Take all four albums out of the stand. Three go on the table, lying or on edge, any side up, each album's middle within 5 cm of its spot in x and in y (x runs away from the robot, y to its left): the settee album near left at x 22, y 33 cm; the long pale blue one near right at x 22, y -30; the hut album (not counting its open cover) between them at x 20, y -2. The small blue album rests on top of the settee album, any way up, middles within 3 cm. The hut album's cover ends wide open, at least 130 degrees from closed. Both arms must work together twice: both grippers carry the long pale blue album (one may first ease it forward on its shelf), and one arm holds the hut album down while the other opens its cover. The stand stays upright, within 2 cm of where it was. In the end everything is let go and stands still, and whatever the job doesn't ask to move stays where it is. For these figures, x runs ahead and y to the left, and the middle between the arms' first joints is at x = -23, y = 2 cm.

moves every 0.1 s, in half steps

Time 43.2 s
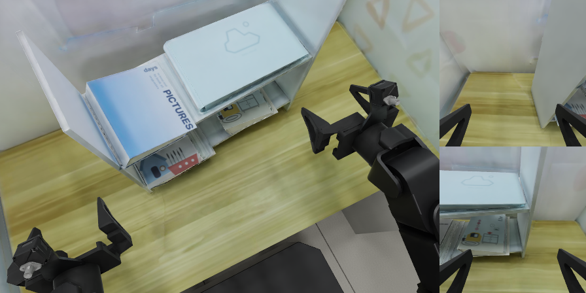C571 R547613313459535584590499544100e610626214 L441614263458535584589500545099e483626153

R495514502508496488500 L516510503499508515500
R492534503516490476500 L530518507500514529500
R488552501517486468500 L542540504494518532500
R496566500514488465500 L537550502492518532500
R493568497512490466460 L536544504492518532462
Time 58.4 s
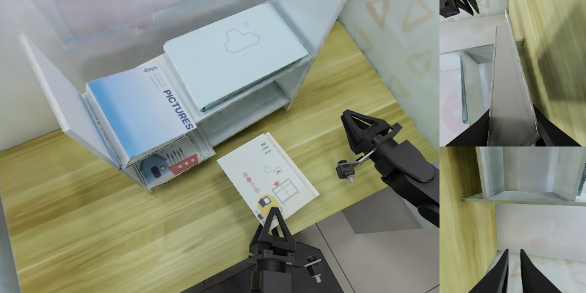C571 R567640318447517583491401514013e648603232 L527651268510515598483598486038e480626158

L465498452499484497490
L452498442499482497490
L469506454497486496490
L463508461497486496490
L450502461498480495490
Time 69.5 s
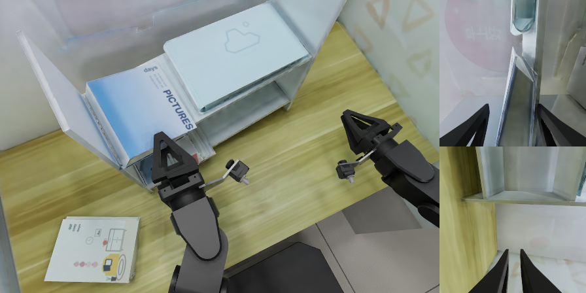C571 R567640318447517583491401514013e648603232 L476609292457499590498600501056e468622177

L498504504
hold
hold
hold
L502502501499500497493
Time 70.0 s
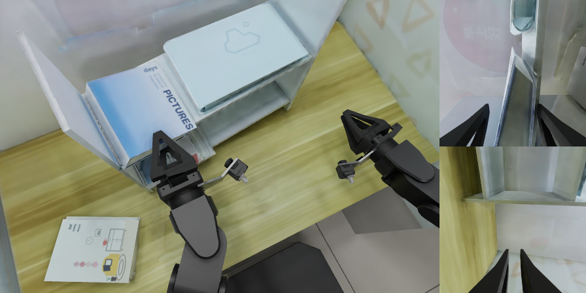C571 R567640318447517583491401514013e648603232 L476610292457499590499600500054e468622177

L502502501498500499493
hold
hold
hold
hold
L500498500500500500460
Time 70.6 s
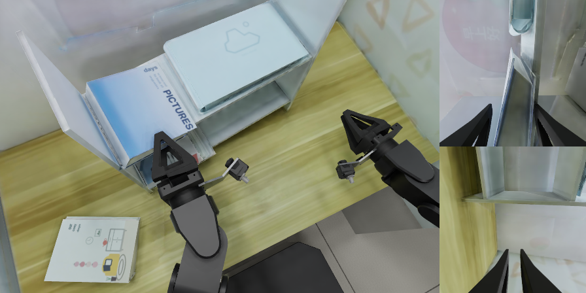C571 R567640318447517583491401514013e648603232 L476610292457500590499600500043e468622178

L500498500502500501460
L500498500502500501464
L501496498502500501466
L499496497502500501466
L498496499500500500466
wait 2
L504486495
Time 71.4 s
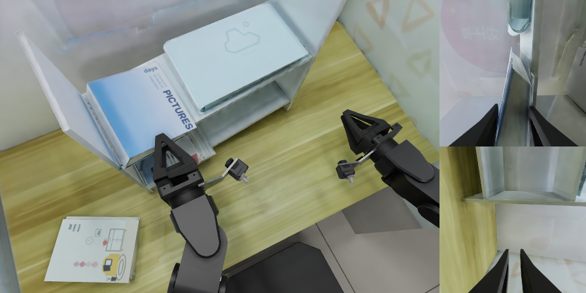C571 R567640318447517583491401514013e648603232 L476611293457500590500600500034e468622178

L510474494
L515464492
L517456492
L515460496507502499490
L513470500508502497490
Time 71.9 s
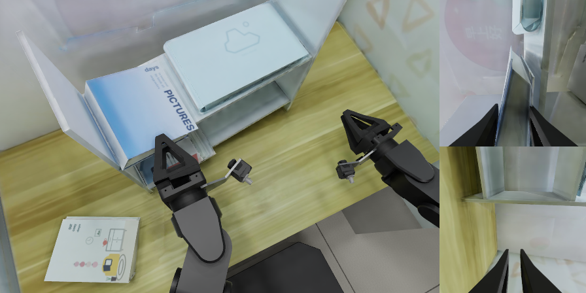C571 R567640318447517583491401514013e648603232 L477607291456501590499600498034e468622178

L510482502505502498490
L512482503
L510484502
L510484502
L508486502
L505488503
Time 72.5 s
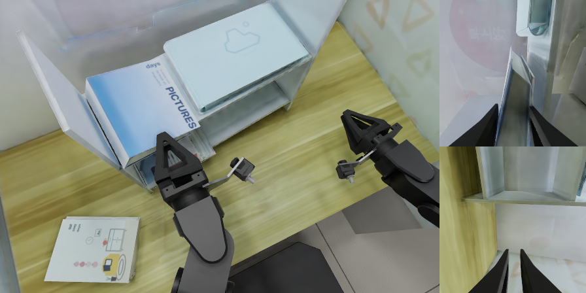C571 R567640318447517583491401514013e648603232 L478605291456500590499600499034e468622178

L504494502
hold
hold
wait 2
R487492498 L513502477
R473484496502500501500 L528502456
